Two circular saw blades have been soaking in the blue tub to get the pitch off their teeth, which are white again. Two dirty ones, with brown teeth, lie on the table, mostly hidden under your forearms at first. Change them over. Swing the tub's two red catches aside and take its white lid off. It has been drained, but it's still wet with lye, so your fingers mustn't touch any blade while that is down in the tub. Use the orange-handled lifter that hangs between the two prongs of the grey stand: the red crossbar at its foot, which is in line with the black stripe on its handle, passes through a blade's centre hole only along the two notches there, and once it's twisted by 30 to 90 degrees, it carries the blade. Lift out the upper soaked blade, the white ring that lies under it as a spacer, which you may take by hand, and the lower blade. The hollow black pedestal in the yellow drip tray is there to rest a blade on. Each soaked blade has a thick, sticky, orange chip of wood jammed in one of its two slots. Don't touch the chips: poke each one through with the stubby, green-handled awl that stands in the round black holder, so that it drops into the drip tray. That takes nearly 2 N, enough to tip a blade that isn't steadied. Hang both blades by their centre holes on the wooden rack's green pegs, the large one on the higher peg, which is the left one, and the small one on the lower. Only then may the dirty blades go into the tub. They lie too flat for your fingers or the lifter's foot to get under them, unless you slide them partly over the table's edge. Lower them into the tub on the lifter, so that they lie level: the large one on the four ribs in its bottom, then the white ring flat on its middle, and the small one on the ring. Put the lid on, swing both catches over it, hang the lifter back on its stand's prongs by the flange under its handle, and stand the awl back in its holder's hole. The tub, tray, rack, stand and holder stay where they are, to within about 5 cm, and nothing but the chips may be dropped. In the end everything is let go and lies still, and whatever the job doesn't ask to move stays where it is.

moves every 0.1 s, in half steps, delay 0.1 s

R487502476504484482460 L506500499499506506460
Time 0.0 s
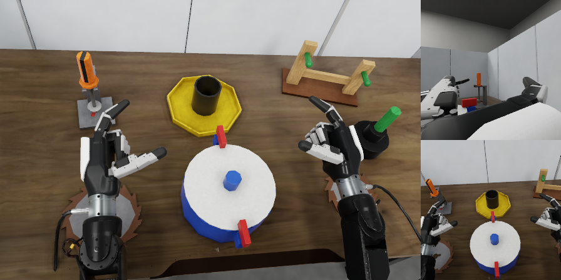C557 R572639352415456530532503595105e602671250 L489640342572458555438496578105e485668233

R474500454511470465460 L510500497498510514460
R468500439517460452471 L521500497497518526472
R466502435517458448488 L531498496495526536489
R464502435517456448500 L539496495496534544500
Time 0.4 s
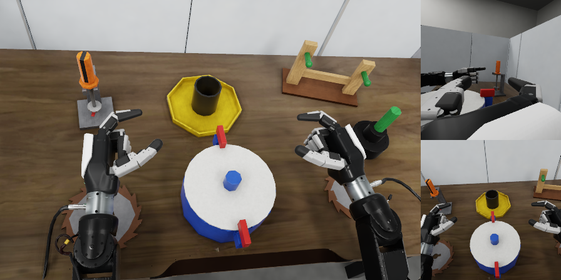C557 R567639344405472512515493599058e613669250 L491641342578466552443493582058e481667234

R464500435517456448500e609456545 L545494496495540550500
R464496435517454448500e605448561 L547494498495542554500
R462496434519454446500 L547494498495540554500
R462496436519454446500 L547492498495540552500
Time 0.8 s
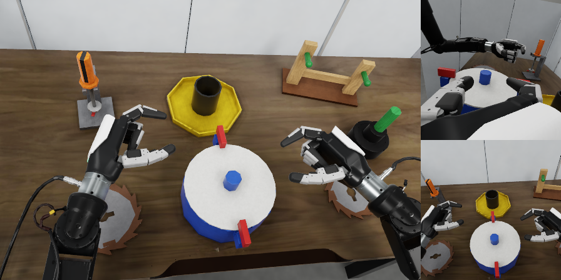C557 R559641329403512477476485596051e635661259 L501642341596500527473482595052e463659241

R461492434519452448500 L549492497495542552500e415424573
R459490434519452448500 L549492497495542554500e424416583
R458488436521452448500 L549492499494542556500
R462496438524452445500e562174730 L551490499495542554500
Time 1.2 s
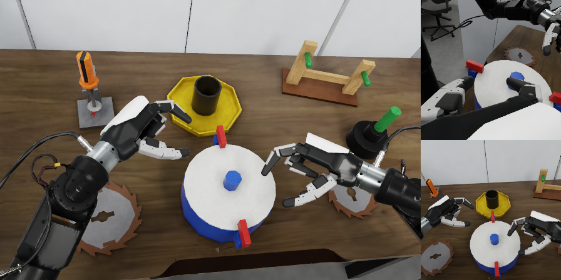C557 R552642317421541454446489583051e646649274 L509643341595530503502483599052e450648252

R468508435525452435500 L553490499497542552500
R470518425527446423500 L550492501497542552500
R473524420532440415500e315108703 L548494501495542552500
R483544431534446416500 L548500502493540552500e522398608
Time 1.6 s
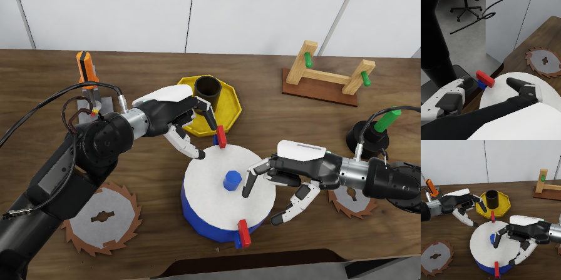C557 R543641306442557442427494568051e651618300 L520643340576561476534494594052e446633271

R496562443535450418500 L550506505495540552500e541402602
R513558467534462428500 L538522505497530540500
R523546491532474444500e335284552 L530530502498522526500
R523526509525486463500e386348521 L517524496498512514500
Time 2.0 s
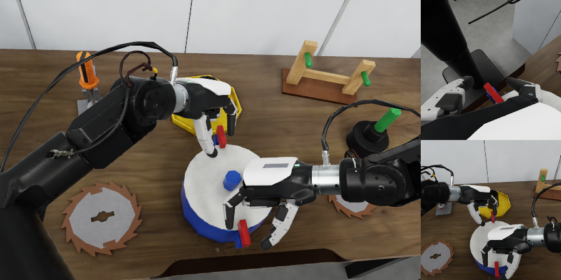C557 R538647295475573436414513549051e630587320 L529646341543580458556513582052e452616289

R514506514517492482500 L505512495497506506500
R503496506508496497500
hold
hold
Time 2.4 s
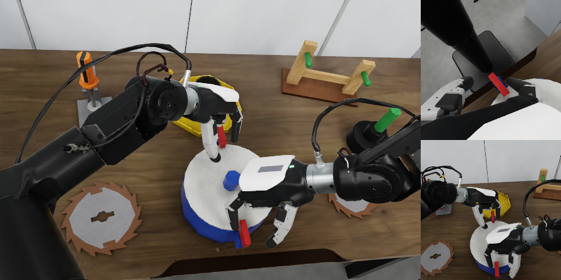C557 R541649296487581443413519546051e617571323 L530649340537581455558517580052e455615292

R496496499
R496496499
R496498501
hold
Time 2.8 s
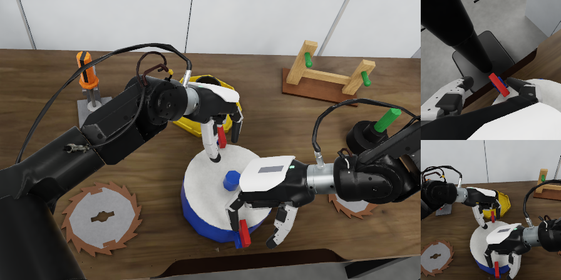C557 R541649296487581443413519546051e617571323 L530649340537581455559517579052e455615292

R496514501 L500516502
R495528503 L501530504
R503526508e479498503 L496528501
R512518514e484480500 L489522492
R521510521 L481510489
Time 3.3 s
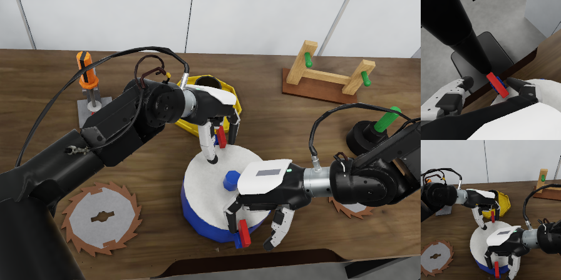C557 R540652296486580442413518546051e616573324 L530651340537581455559517579052e455616291

R523504523 L477504489
R528502516e507474493 L473502492
R531502510e503472492 L471502494
R532502502 L469502502
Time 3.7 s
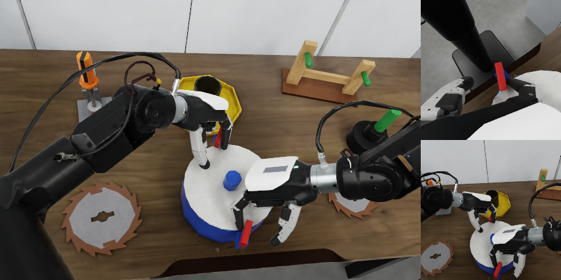C557 R544653298486580441413518545051e616569323 L526653338536581455559518579052e452617288

R531500496 L471500508
R519500494 L481500507
R509500495 L489502507
L496502501
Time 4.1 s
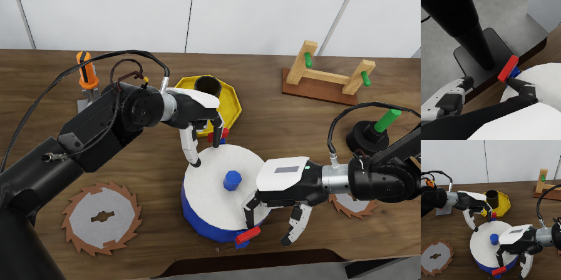C557 R549653299486581442413518546051e619567322 L521653339536582455559517579052e449616287

hold
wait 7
R500482500 L500480500
R500462500 L500458500
R497446508500502500500 L493432505502496498500
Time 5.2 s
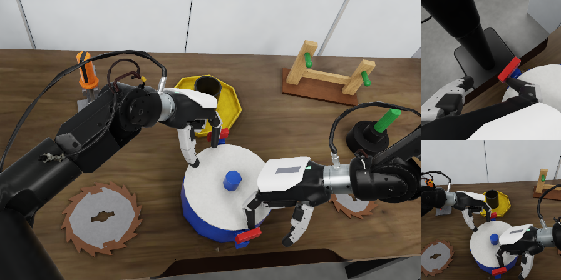C557 R549652298487581442413518546051e619566321 L521653338537581455559517579052e449616286

R492440513502506502500 L490410511505496497500
R477452533503516506500 L460406527507484493500
R467468550505524511500e489478494 L434408539508474489500
R451486576506536517500e477504507 L406424552508464483500
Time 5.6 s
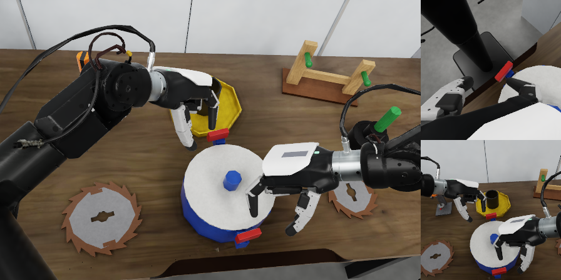C557 R548643300483580443415518550051e621557318 L518639340542580457555515582052e446610287

R442500597507546519500 L389440562511456481500
R445510589507542519500 L378454564511452479500
R454520572504536517500 L377460562507452479500
R470536542501522510500e459540521 L379462560507454479500
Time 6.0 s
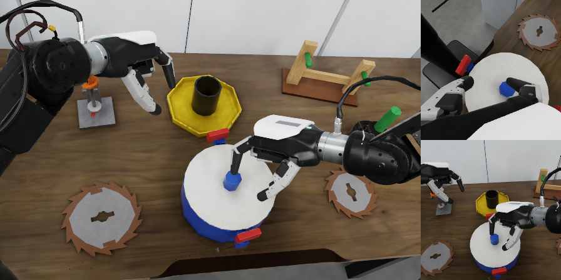C557 R537641318456578457433503574051e616561321 L496626352562575478530503595052e437607279

R483548524499512504500e455534518 L381460562509454479500
R493536509 L383464561509454477500e483490477
R499518506 L383468561509454477500e486490484
R499504504 L399498549506462485500
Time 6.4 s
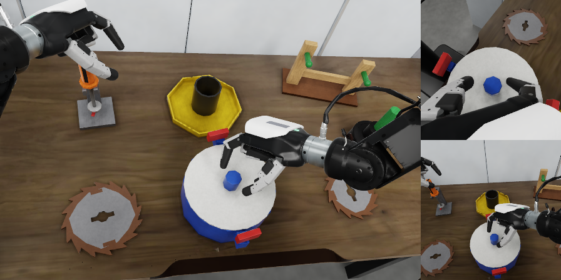C557 R534647322451577460439501579051e611567323 L476619363575566500503496600052e434606274

R499500506 L422520540504470486500
R497500506e486492500 L457542522503482490500
Re484490500 L484554512503492494500
L499540504
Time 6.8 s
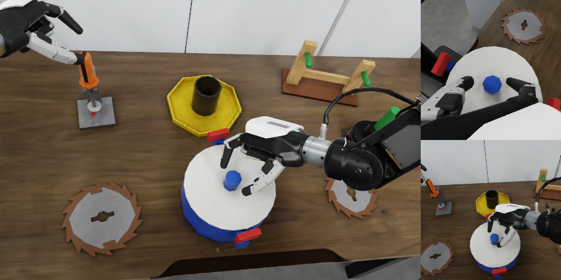C557 R534648323450577460440502580051e610567324 L458620371578559521480493598052e433608272

L504516503
L504500503
L504496503
L504496503
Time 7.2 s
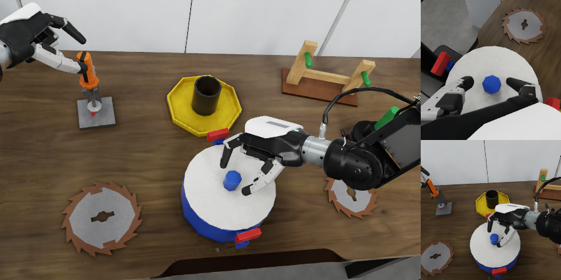C557 R534648323450577460439502579051e609567324 L459626371579558520480494598052e434611272

L504496503
L504496503
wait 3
R500512502
R499524506
